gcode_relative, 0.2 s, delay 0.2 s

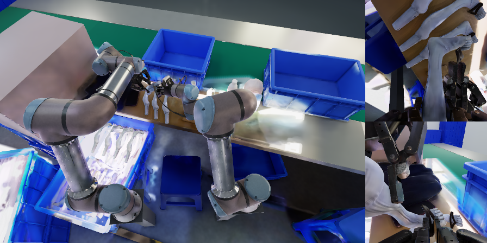R 640 135 169, 57 66 -48, 77 -64 3, 10. L 588 168 232, -28 -65 -71, 80 -57 20, 37. Camera -180 22 1066, 53 -3 -85, -7 -100 -1

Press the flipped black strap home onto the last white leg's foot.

T1 G91 G1 X0.6 Y0.2 Z-3.2 A0.0 B0.0 C0.0 S8.9
T2 G91 G1 X0.0 Y0.0 Z0.0 A0.0 B0.0 C0.0 S20.0
